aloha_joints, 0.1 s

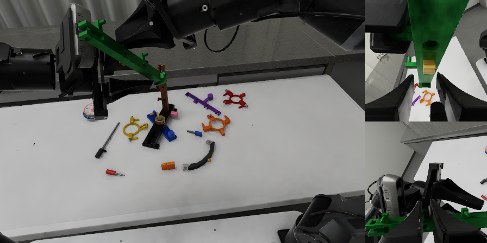R joints 41 68 -83 43 53 12, 169 23 429, 18 91 -38, 51 -41 -75, 7. L joints -30 59 -57 -71 52 107, 187 13 352, 23 -94 -26, -85 -6 -52, 31. Camera -172 -31 582, 72 -4 -70, -9 -99 -4
[-0.522, 1.026, -0.995, -1.234, 0.904, 1.860, 0.31, 0.716, 1.194, -1.443, 0.751, 0.917, 0.208, 0.07]

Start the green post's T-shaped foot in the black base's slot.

[-0.559, 1.042, -0.989, -1.231, 0.849, 1.873, 0.32, 0.716, 1.194, -1.443, 0.751, 0.917, 0.208, 0.00]
